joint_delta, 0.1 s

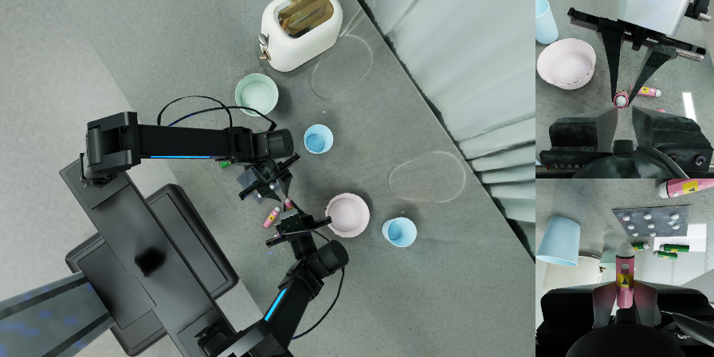R joints 3 106 44 7 -55 -61, 345 -94 127, 26 83 -49, -96 23 -13, 17. L joints -29 116 76 -24 38 -128, 343 -63 150, -2 -71 -71, -100 1 2, 15. Camera 304 -56 1131, 4 5 -100, 82 -58 0

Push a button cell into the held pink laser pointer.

R499501500492505498483 L500496505500509496499
